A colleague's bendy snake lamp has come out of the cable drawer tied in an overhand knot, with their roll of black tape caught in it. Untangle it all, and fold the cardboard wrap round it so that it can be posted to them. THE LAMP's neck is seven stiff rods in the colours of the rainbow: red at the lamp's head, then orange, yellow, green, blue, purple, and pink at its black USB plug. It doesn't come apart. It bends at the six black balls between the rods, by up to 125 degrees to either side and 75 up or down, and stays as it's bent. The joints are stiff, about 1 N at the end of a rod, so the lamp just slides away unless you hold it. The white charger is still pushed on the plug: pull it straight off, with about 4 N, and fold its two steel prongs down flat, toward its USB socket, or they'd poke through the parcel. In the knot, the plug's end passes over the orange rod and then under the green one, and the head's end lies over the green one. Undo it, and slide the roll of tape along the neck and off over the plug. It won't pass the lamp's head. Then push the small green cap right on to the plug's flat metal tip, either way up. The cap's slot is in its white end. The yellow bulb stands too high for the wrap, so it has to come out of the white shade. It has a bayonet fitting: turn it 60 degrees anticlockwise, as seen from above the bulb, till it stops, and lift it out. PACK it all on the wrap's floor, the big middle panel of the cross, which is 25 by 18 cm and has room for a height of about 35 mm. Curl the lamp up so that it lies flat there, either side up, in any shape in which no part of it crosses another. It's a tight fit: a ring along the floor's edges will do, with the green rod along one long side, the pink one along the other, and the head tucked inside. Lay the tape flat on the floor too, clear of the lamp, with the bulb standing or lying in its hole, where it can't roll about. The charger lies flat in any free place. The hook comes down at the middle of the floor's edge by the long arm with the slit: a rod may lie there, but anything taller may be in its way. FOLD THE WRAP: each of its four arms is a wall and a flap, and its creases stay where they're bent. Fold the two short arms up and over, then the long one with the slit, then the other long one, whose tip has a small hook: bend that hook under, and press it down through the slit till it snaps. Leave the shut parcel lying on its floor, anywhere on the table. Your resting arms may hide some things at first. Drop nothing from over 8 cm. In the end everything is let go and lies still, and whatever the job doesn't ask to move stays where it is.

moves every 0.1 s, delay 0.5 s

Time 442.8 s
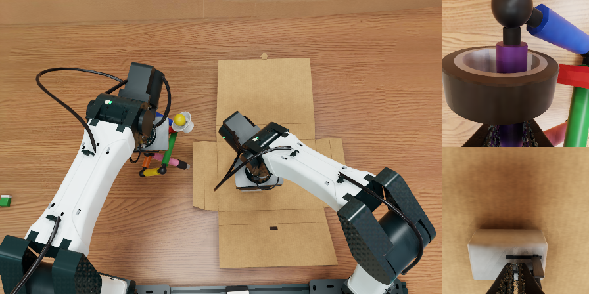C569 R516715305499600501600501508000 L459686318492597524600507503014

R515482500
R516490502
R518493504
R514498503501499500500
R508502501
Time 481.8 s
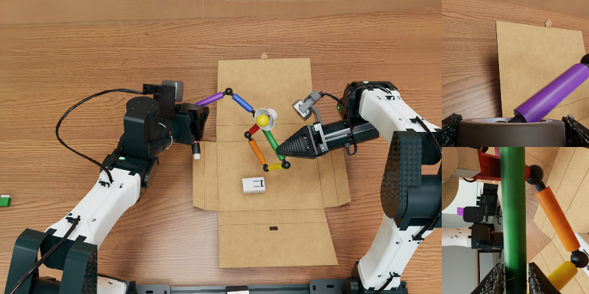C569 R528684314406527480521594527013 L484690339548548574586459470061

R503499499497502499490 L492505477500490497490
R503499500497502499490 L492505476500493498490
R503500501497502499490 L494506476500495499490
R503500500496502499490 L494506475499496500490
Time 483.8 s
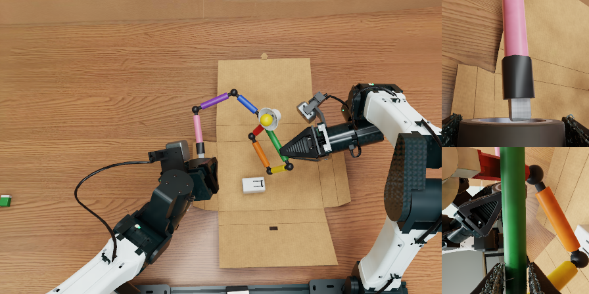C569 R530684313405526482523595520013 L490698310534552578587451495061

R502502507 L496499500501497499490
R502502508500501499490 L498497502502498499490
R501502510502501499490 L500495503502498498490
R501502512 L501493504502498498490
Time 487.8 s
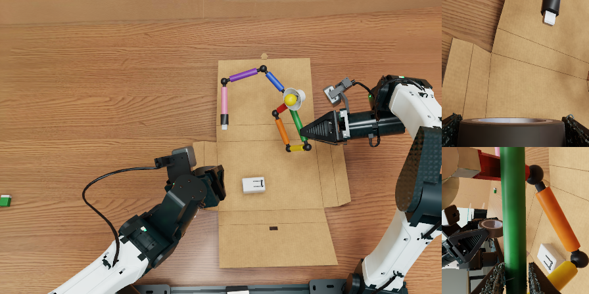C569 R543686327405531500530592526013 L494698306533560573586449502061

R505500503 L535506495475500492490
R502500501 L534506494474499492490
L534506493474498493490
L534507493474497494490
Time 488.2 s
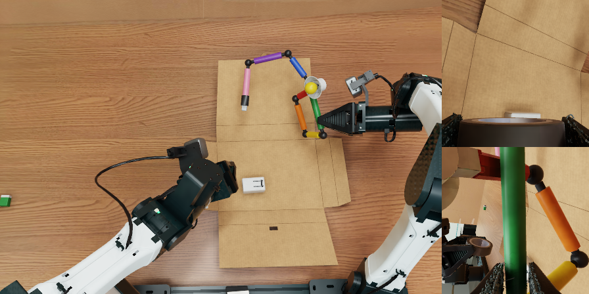C569 R552687334406533511535589530013 L501698306536570562584446511061

L533508492473497495490
L532509492473496495490
L532508491473495496490
L531508491473494497490
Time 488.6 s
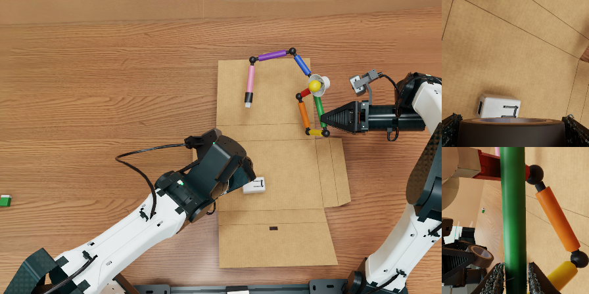C569 R554687335407533513536589530013 L511697306539581545580447526061

L531508491473493497490
L531509491473493498490
L530509490473492499490
L530509490473492500490
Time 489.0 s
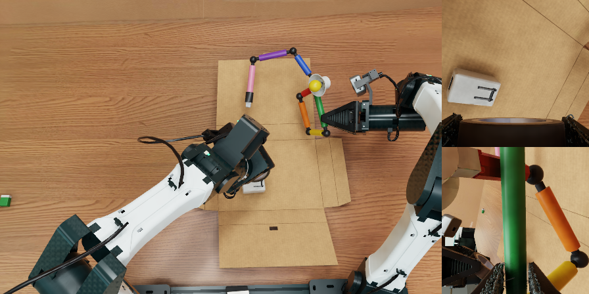C569 R554687335407533513536589530013 L521697307540588526577453543061

L529509490473491500490
L529508490473491501490
L529509490473491502490
L525514490476492501490
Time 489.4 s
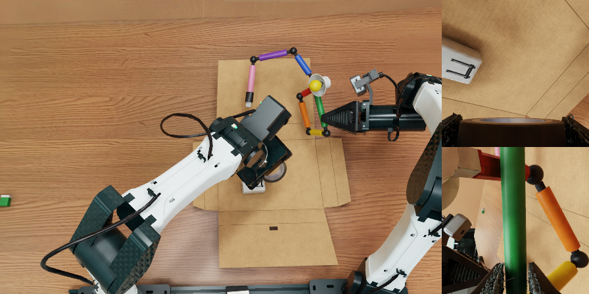C569 R554687335407533513536589530013 L530696307539592507573465559061

L519519490481493501490
L511520489484495501490
L506519489488497502490
L504517490490499501490
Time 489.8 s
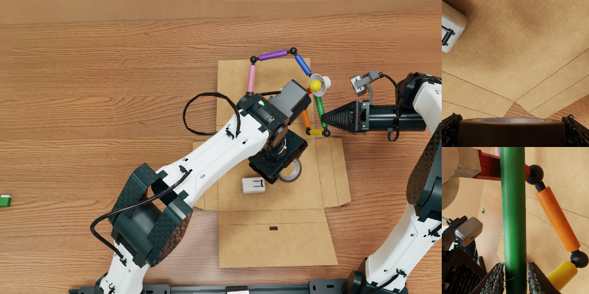C569 R554687335407533513536589530013 L539696308537592488567483572061

L502517490492500501490
L501517490492500501490
L499519489492500502490
L499522489492500502490
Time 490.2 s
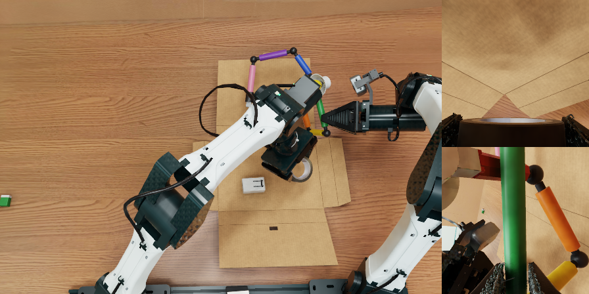C569 R554687335407533513536589530013 L545699308538590479562493578061

L499521489492500502490
L498520488492500503490
L497519488492500503490
L497518488492500503490
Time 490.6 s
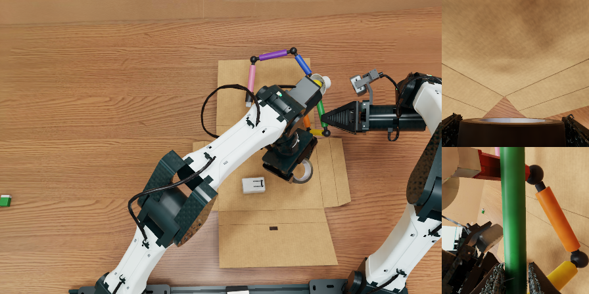C569 R554687335407533513536589530013 L545701308537590477562495578061

L497517488492500503490
L497517488492500502490
L497516488492500502490
L497516488492500502490
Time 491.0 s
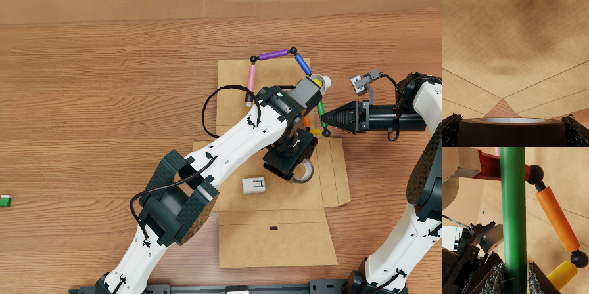C569 R554687335407533514536589530013 L546702309538590477562494579061

L497516488492500502490
L497516488492500503490
L497516488492500503490
L497516488493500503490
L497515488493500502490
L497515488493500502490
L497515488493500502490
L496515488492500503490
L496515487492500503490
L496515488492500503490
L496515488492500503490
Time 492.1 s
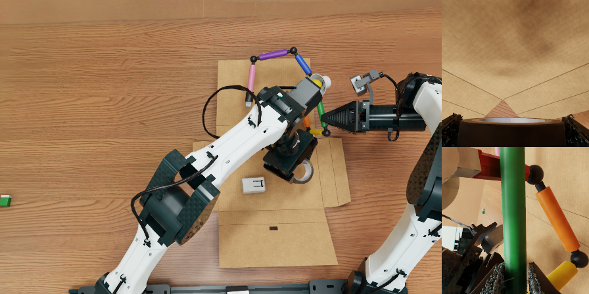C569 R554687335407533514536589530013 L546703309538590476562495579061

L497515488493500503490
L497515488493500502490
L496515488492500503490
L496515488492500503490
L496515488493500503490
L496515488493500503490
L496515488492500503490
L492529482490502504490
L489542476488503505490
L488546474487503505490
L489544476488503504490
L492540478490503502490
L493537481492503502490
L493536483492503502490
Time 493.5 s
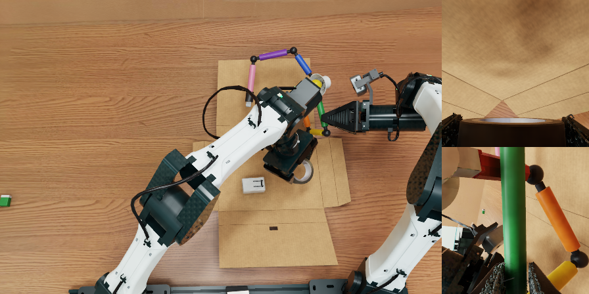C569 R554687335407533514536589530013 L545704308537590476561496579061

L494528484493503502490
L495521485493502502490
L494519485492502503490
L493519485492502503490
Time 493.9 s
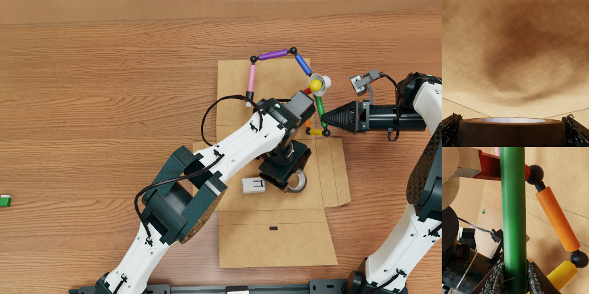C569 R554687335407533514536589530013 L544713306536589472562500578061

L499507494497501501490
L506496504501500499490
L506496504
L504498502
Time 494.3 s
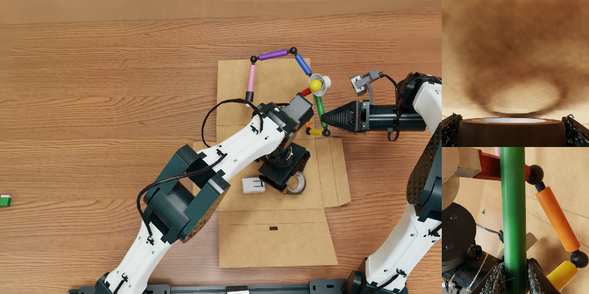C569 R554687335407533514536589530013 L544716305536589472563499578061

L498506495497500501490
L497508494497500502490
L497508493496500502490
L497508493496500502490
L497508493496500502490
L497508493496500502490
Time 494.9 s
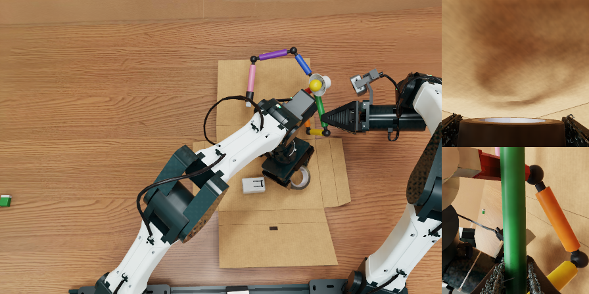C569 R554687335407533514536589530013 L546714308539589475563494578061

L497508493496500502490
L497507493496500502490
L498507494497500501490
L499507495
L498507494497500501490
L497507494497500502490
L497507494497500502490
L497507494497500501490
L498506495497500501490
L497507494497500501490
L497507494497500501490
L497507494497500502490
L497507494497500502490
L497507494497500501490
L498506495497501501490
L497507494497501501490
L498507495497501501490
L494514488493501502490
L492521483490501504490
L491525480489501504490
L492521482490501503490
L494514486493501502490
L494513489495501502490
L494513490495501502490
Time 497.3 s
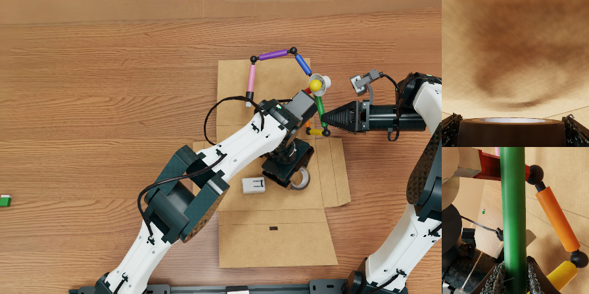C569 R554687335407533514536589530013 L546715307538589474563496578061

L493513490495501503490
L497504497500500501490
L501495505504500500490
L499495504503500500490
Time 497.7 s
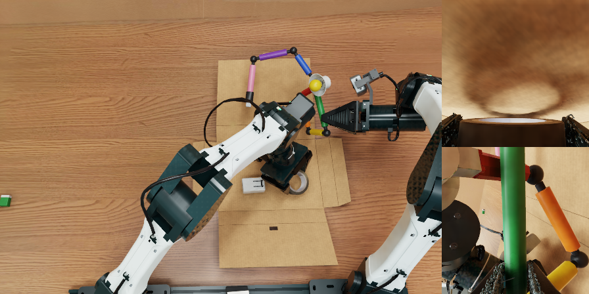C569 R554687335407533514536589530013 L546716306537588470563500578061

L500495504503500500490
L500495503
L500495503
L500495503
L500495503
L500495503
L500495503
L500495503
L500496503
L500496503
L500496503
L500495503
L500495503
L500496503
L500496503
L500496503
L500496503
L500495503
L500496503
L500496503
L500496503
L500496503
L500496502
L500496502
L500496501
L501496500
L501496500
L501496500500500499518
L501496500500500499518
L501496500500500499515
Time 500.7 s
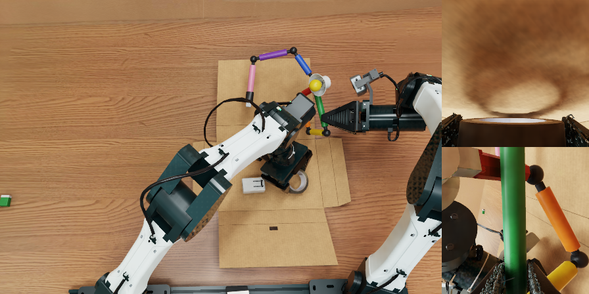C569 R554687335407533514536589530013 L545716306537589472563498578061

L502496498
L502495498
L502495498
L502495498
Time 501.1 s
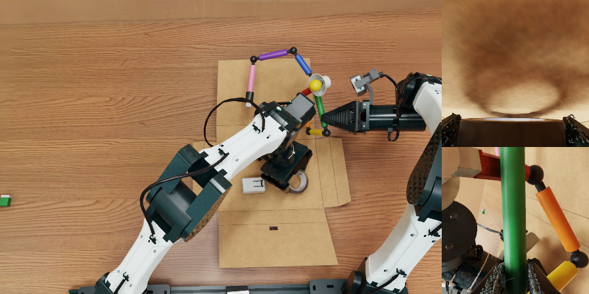C569 R554687335407533514536589530013 L545717306536589473563498578069

L502495498
L497486503500500497500
L493478508502500496500
R494499497498498500490 L491475508501500496500
R488499495497497501490 L490478508
R487498496494497500490 L488481509
R487497496490497500490 L489481508
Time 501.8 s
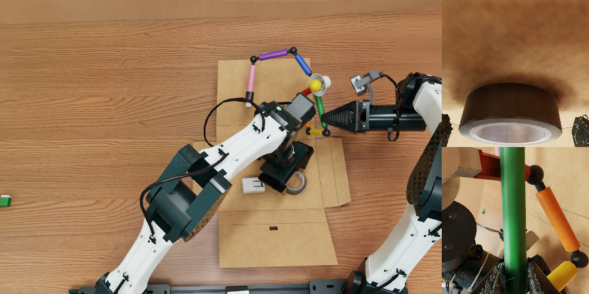C569 R554687335407533514536589530013 L545716307536590474563498578077

R486495497486497499490 L489474510500502498500
R488496498484497498490 L488467511501502497500
R491500498487498498490 L491477511505508494500
R493503498492498498490 L493491509509513493500
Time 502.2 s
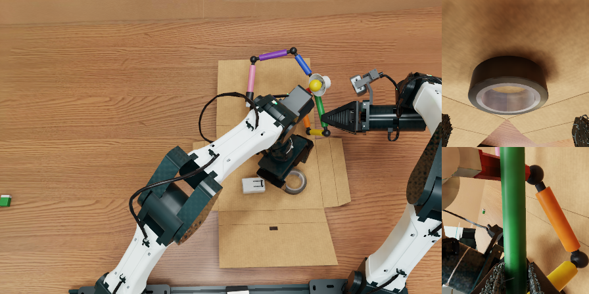C569 R554687335406533513535589529013 L543709308538589476563495578077

R495504497495498498490 L496498508511517492500
R495502497496498498490 L497500508512519492500
R495502497497498498490 L497500508513519493500
R495502498498498498490 L496499509514520493500
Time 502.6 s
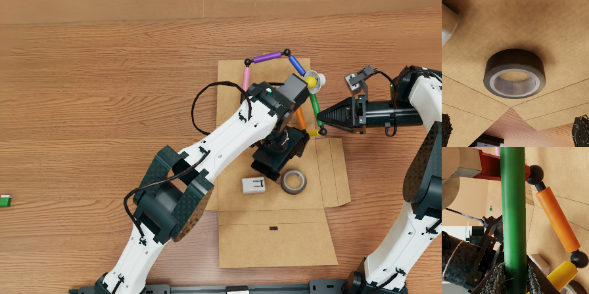C569 R551684335406533508534592518013 L540702310537590475563495577077

R494502498498497498490 L494498509515520493493
R494502497498497498490 L492498511516519494493
R495502497499497498490 L489498511517519495461
R495502497498498498490 L489498511517519496465
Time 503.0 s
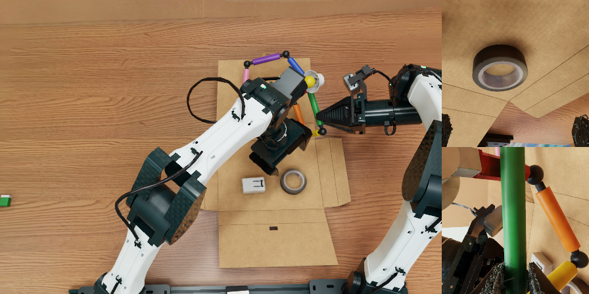C569 R551685335406534507534593514013 L540699313542589481573480565077

R495502497498498498490 L488498511517519496481
R495502497498498498490 L489499512517519496500
R495502497499497498490 L488499511518519497500
R495502497499497498490 L489499511518519498500
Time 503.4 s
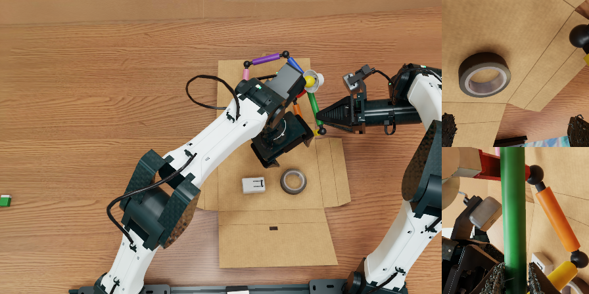C569 R551685335406534507534593514013 L540696315547587488581463545062

R495502497499497498490 L489499511518519499500
R495502497499497499490 L490499512519519499500
R495502497 L489500512519519499500
R495502498500497498490 L488500511519518500500
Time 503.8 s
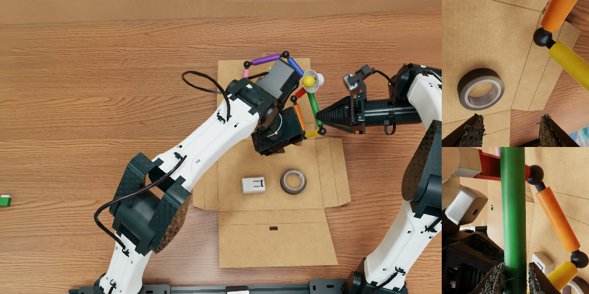C569 R551685335406534507535593513013 L538694319552586495584450522034

R495501498501497498490 L488500511520518500500
R495501498501498498490 L489499511520518501500
R495501498501497498490 L489499512520518501500
R495501497 L489500512520517502500
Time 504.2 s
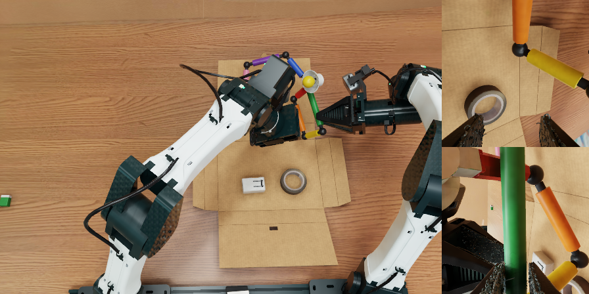C569 R551685335406534506534593512013 L537691322555583502583445496034

R495501497 L489501512521517502500
R495501497 L489501511521517503500
R495501497 L489500511521516503500
R495501497 L489500512521516504500
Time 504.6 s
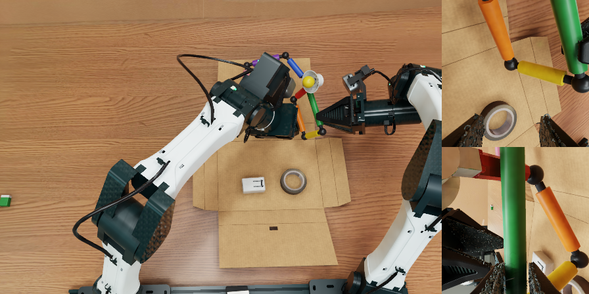C569 R551685335406534506534593512013 L536689326558580510579447470034

R496500498 L488500512521516504500
R498500499 L489501512521516505500
L489501511521515505500
L489501511522515505500
